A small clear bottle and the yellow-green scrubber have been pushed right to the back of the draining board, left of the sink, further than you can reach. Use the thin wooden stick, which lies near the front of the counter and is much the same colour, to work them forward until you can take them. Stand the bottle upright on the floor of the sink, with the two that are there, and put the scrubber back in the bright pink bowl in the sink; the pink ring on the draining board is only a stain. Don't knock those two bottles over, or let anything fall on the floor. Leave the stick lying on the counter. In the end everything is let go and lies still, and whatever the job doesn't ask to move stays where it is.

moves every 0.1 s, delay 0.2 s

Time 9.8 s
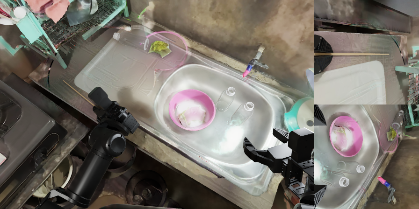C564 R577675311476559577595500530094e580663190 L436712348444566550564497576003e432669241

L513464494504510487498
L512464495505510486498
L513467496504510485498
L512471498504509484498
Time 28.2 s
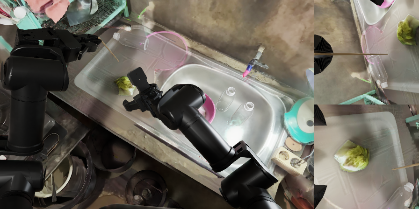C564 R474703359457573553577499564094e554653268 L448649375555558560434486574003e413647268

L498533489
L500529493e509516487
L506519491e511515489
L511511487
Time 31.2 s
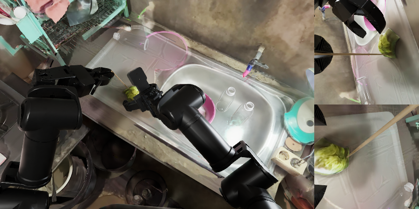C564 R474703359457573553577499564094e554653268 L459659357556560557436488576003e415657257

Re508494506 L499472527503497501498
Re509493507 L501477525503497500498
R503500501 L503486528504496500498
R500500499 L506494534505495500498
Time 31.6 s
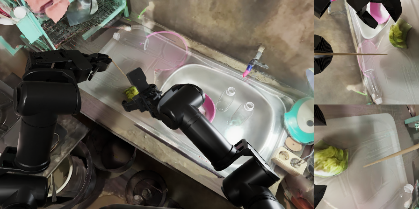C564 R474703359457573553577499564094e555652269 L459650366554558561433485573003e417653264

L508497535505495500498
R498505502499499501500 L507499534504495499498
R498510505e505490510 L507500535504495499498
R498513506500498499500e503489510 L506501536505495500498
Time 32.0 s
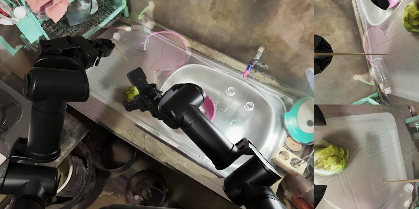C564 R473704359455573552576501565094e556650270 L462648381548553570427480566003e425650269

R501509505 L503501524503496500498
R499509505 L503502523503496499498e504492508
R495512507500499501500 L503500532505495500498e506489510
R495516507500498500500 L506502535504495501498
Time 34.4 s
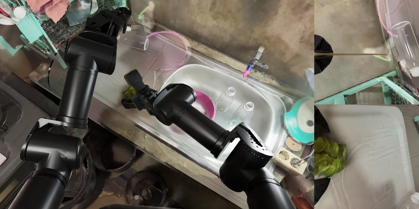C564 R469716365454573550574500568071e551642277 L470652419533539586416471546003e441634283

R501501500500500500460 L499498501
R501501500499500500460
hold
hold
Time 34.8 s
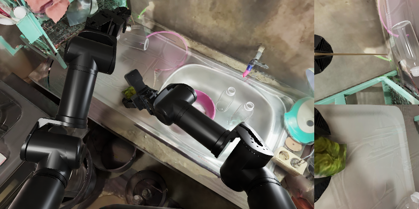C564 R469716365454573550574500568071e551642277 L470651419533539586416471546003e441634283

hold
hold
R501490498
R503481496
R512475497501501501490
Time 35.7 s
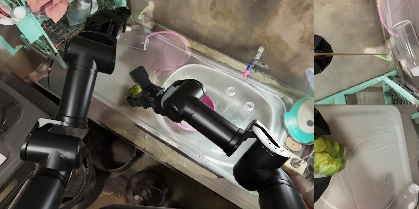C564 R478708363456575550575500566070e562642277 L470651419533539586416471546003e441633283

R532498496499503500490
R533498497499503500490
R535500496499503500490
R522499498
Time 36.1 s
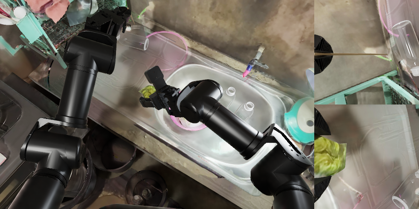C564 R493708361459576551578500562070e573642274 L470651419533539586416471546003e441633283

R522499498500503500490
R528499497499503500490
R537500498499504499490
R523499498
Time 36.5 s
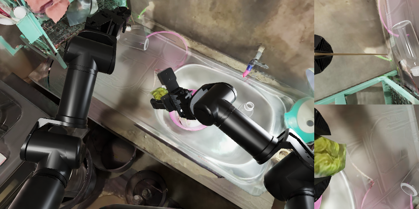C564 R504709360462577551581500559070e581642271 L470651419533539586416471546003e441633283

R521499497499502500490
R528499497499503500490
R537499498499504499490
R523499498e511503489
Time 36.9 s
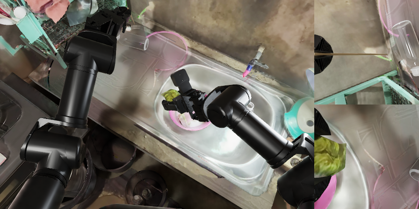C564 R516709359465578551583500556070e588642267 L470651419533539586416471546003e441633283

R522501499500502500490e509504489
R527503497499503501490
R532504498499503500490
R524513500500503500490
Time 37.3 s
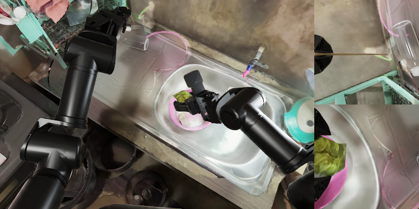C564 R530711357468580551585500552069e594642263 L470651419533539586416471546003e441633283

R519523500
R512519498
R505523500
R497529504
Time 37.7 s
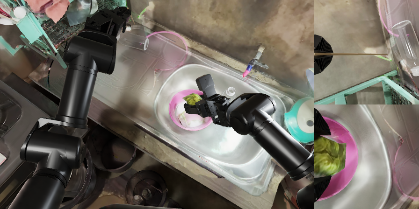C564 R536718357470580552586500550069e595643260 L470651419533539586416471546003e441633283

R497533499
R498531499
R499527502
R498526500e484512499
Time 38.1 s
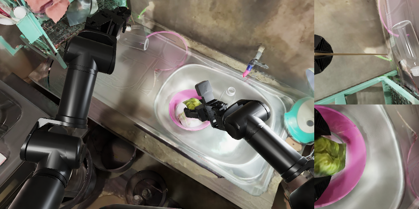C564 R536730358470580552586500550069e591646260 L470651419533539586416471546003e441633283

R499516500e488510498
R498512501
R499511503
R498511501
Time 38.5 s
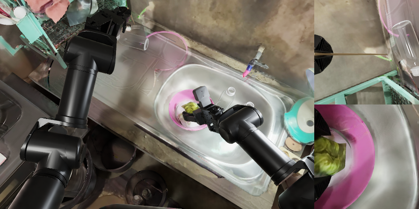C564 R536737358470580552586500550069e587649260 L470651419533539586416471546003e441633283

R499510500
R499508501
R499505500
R498504500
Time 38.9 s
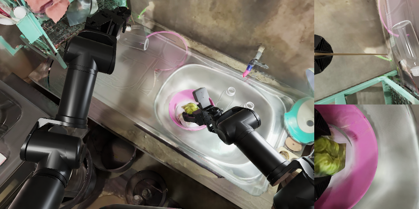C564 R536741359470580552586500550069e585650260 L470651419533539586416471546003e441633283

R498505500
R498506500
R498506500
R498503500
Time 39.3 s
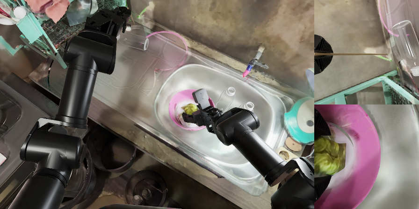C564 R536743359470580552586500550069e584651260 L470651419533539586416471546003e441633283

R498501500
hold
hold
R498499500
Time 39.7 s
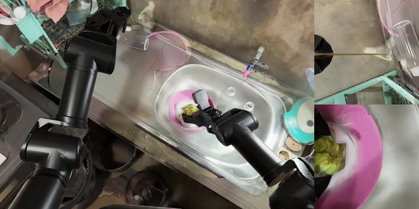C564 R535744359470580552586500550069e583651260 L470651419533539586416471546003e441633283

R498499500
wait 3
R499500500500500500527
R500500500500500500527
R500500500500501500524
R501500500500501500512
hold
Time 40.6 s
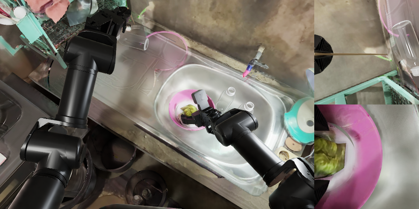C564 R535744358470580552586500550092e583651260 L470651419533539586416471546003e441633283

hold
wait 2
R501490499 L500508500
R501480498 L500517501
R502469500 L500528501
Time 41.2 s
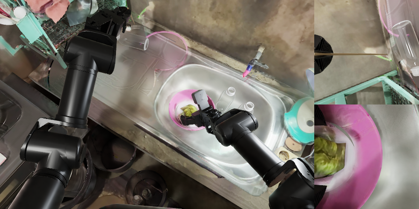C564 R535743358470580552587500550095e585651260 L470651419533538586416471545003e442634283

R501465499 L500533501
R501462499 L499528498
R501461499 L498523496499499501498
R501469500 L498514497
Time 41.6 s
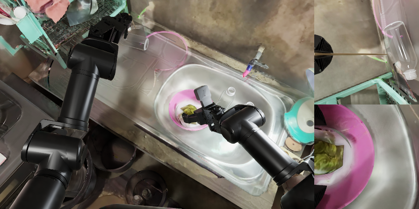C564 R536730356470580551587501550095e591648258 L470662420533539586416471546003e442635283

R500469499 L497509492499501501498
R499466496501498500500 L496504487
R499470499503498501500e507498494 L495503489
R496472495504498502492e508502489 L495503486499502501498
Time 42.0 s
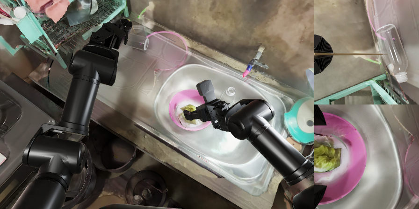C564 R536718354469580551586501551095e596645257 L469665417533539586416471546003e441639280

R491471487504498503492 L493502482498503501498
R493474490504498502493 L493502484
R491476487505497503481 L493501482499502502498
R488475482506496504484 L492501478498503502498
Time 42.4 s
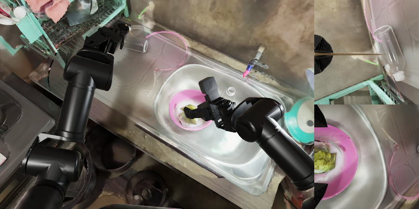C564 R533705351465575555585500553086e601644252 L466665410535541584417471548003e437645276

R490482487505497503488 L493502484498502501498
R490484488505497503489 L494502483499503501498
R490483487505496504494 L493501479498504501498
R493488490504497503500 L493502484
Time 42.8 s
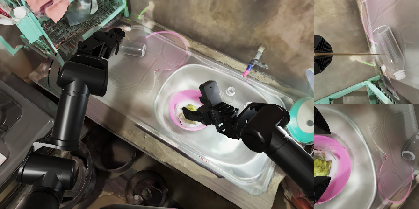C564 R529698346459570559582500557071e605643248 L464665404537543582420471552003e433649272

R498496496 L495501486499502501498
L495502485
L494502486499501501498
L496502488498502501498
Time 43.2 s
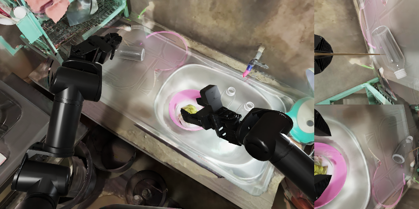C564 R528695343456567560581501559067e607642245 L461665398539544581421471554003e429652269

L497501493
L498502495
L499502494
L497502493
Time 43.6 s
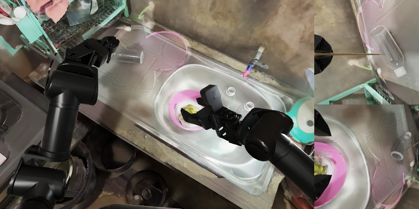C564 R528695343456567560581500559067e608642245 L460664395540546579422471556003e427653266

L497502492499501501498
L496502493
L497502494
L499502496
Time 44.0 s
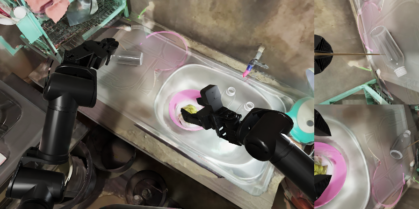C564 R528695343456567560581500559067e608642245 L459664393541546579423471557003e426654265

L499502498
L499502499
L499502499
L499502499
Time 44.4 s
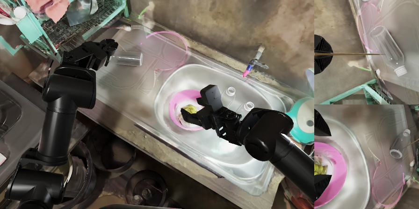C564 R528695343456567560581500559067e608642245 L459665392541546579423470557003e425655265

L499502499
L499502499
hold
L494502501
L489503503
L484502498500499501498
L482500493501498502498
L488499486502497503498
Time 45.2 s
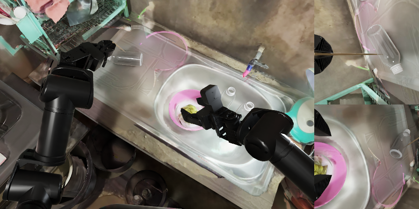C564 R528695343456567560581500559067e608642245 L454666391540547578423471557003e424655263

L495499481502497503498
L504499477502497503498e505515481
L508500477502496504498e506514481
L514500477502496503498
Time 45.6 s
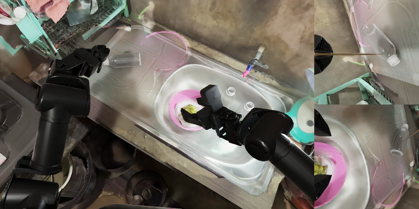C564 R528695343456567560581500559067e608642245 L450667384533548581422465552003e422659258

L515500477502497503498
L518500478501497503498
L518500480501497503498
L515499488e497501497
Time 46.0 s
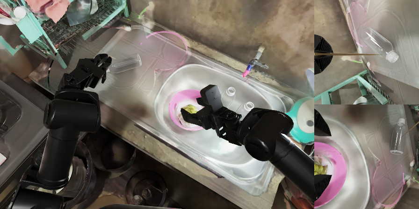C564 R528695343456567560581500559067e608642245 L454667375525548584420461546003e424663252

L513500491501499502498e495499499
L511499491500498503498
L515498491
L513498493501500501498
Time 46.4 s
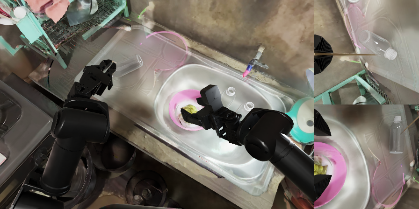C564 R528695343456567560581500559067e608642245 L458668371520549585420458543003e425664250

L507498496
L507498497501500501498
L507498496e498498503
L510498495500499501498e498498503
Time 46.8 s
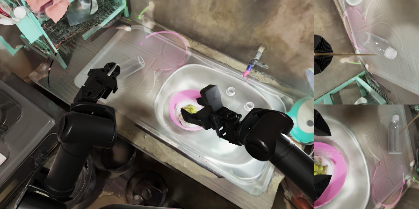C564 R528695343456567560581500559067e608642245 L461668368518549585420456542003e426665249

L509498496
L509498497
L506498499
L504498500
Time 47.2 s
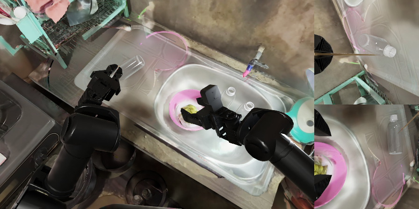C564 R528695343456567560581500559067e608642245 L463668367517549585420456541003e425664250

L503498500
L503498500
L503498500
L502498500
L502499500
hold
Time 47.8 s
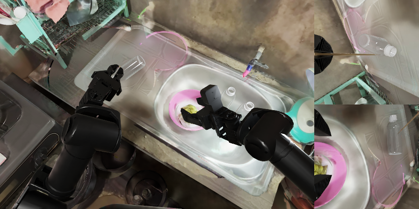C564 R528695343456567560581500559067e608642245 L464668366517549585420456541003e426665250

hold
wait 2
L503502497500500502498
L506504494500501504498
L512507489500502506498
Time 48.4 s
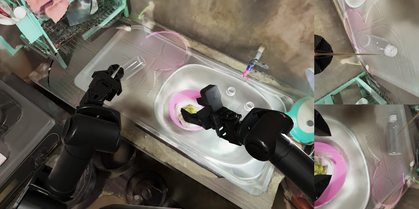C564 R528695343456567560581500559067e608642245 L465668366517549586421454541003e426665250

L516508485500502507498
L520508483499503508498
L522508483499503508498
L523507485499502508498
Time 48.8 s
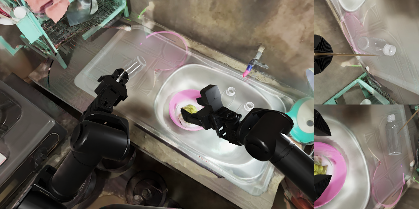C564 R528695343456567560581500559067e608642245 L470670361514550586427447543003e426664250

L524506486498502507498
L526505488498503507498
L525505489498503508497
L526505490498502508497
